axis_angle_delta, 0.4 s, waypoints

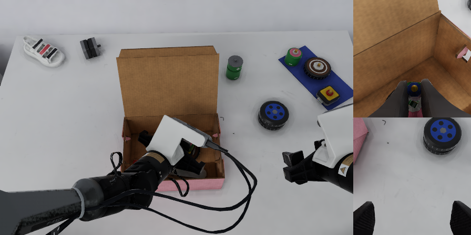R 233 -218 167, 57 18 -80, 31 -95 1, 59. L 302 -1 80, 69 -42 -59, -51 -86 1, 10. Camera 5 1 706, 49 2 -87, 1 -100 -2

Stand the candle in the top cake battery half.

right position: 0.1 0.0 0.0; rotation: -0.16 -0.07 -0.98 0.2; gripper: 5.9
left position: 0.0 0.4 -1.2; rotation: 0.78 0.54 0.33 1.4; gripper: 0.0
